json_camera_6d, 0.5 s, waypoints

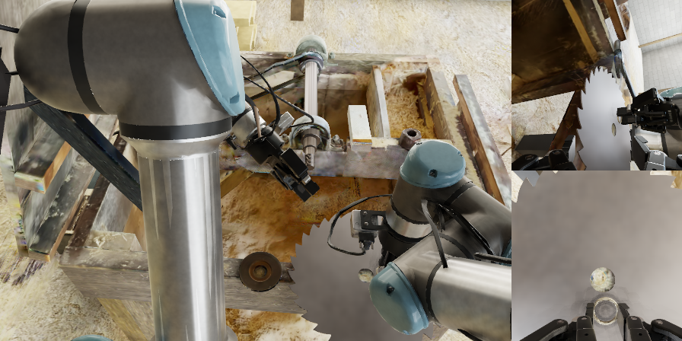R 252 191 787, 3 65 76, 11 -75 65, 29. L 115 49 872, 68 73 -11, 12 -26 -96, 64. Camera 753, -4 -66 -75
{"right": {"position": [0.252, 0.191, 0.787], "rotation": [-0.994, -0.058, 0.096, 0.106, -0.755, 0.647], "gripper": 0.029}, "left": {"position": [0.115, 0.049, 0.872], "rotation": [0.725, -0.636, 0.263, 0.121, -0.259, -0.958], "gripper": 0.064}}

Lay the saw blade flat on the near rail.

{"right": {"position": [0.247, 0.193, 0.788], "rotation": [-0.994, -0.057, 0.097, 0.106, -0.754, 0.648], "gripper": 0.018}, "left": {"position": [0.115, 0.047, 0.870], "rotation": [0.725, -0.638, 0.261, 0.121, -0.254, -0.959], "gripper": 0.065}}
